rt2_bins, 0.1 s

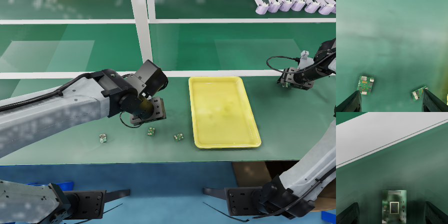R 468 -572 18, 38 -15 -91, -37 -93 0, 63. L 272 38 92, 21 -23 -95, 11 -96 26, 61. Camera 57 -5 552, 45 -1 -89, -2 -100 1

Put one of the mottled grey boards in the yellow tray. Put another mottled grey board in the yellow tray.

0 128 128 128 128 128 128 93 127 134 129 130 128 130 94
